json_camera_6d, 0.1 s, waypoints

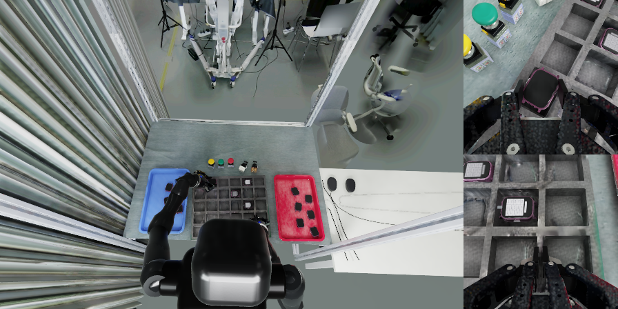R 132 351 1225, -2 -11 99, 100 -1 2, 8. L -118 160 1305, 48 13 87, 52 76 -40, 49. Camera 1283, 1 -48 -88
{"right": {"position": [0.132, 0.351, 1.225], "rotation": [-0.010, -0.994, -0.111, 1.000, -0.013, 0.023], "gripper": 0.008}, "left": {"position": [-0.118, 0.160, 1.305], "rotation": [0.706, -0.642, -0.298, 0.517, 0.756, -0.402], "gripper": 0.049}}

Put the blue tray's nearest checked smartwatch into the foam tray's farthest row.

{"right": {"position": [0.132, 0.351, 1.225], "rotation": [-0.011, -0.994, -0.111, 1.000, -0.014, 0.027], "gripper": 0.000}, "left": {"position": [-0.118, 0.161, 1.308], "rotation": [0.707, -0.640, -0.299, 0.516, 0.757, -0.400], "gripper": 0.007}}
